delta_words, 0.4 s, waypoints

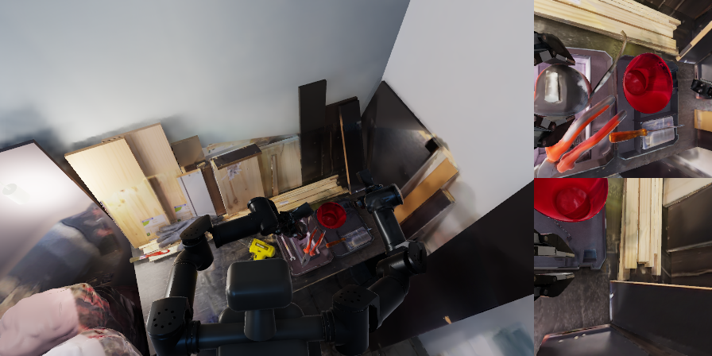R 391 1297 659, -17 92 35, 92 2 39, 21. L 117 1293 531, 48 85 21, 39 1 -92, 64. Camera 1395, -2 85 52, 100 2 0

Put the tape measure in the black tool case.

R right 0 tipaway 0 close 1 L right 1 down 17 tipaway 0 close 41
